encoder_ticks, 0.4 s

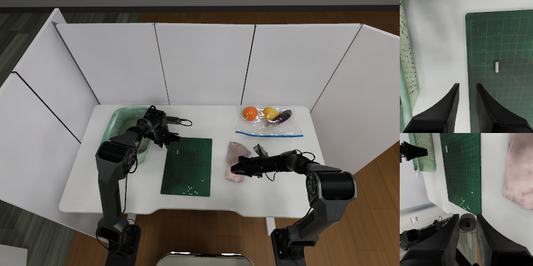R joints 1 96 -37 73 55 -47, 256 -120 120, 9 80 -60, -8 -59 -80, 21. L joints -14 119 -86 2 60 -10, 392 195 76, 0 1 -100, -12 -99 -1, 20. Camera -131 -2 993, 54 3 -84, 3 -100 -2
2054,3137,1631,2880,2670,1517,21,1890,3407,1072,2068,2734,1936,20

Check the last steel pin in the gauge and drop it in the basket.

2054,3137,1631,2880,2669,1517,0,1804,3498,1060,2060,2673,1750,20
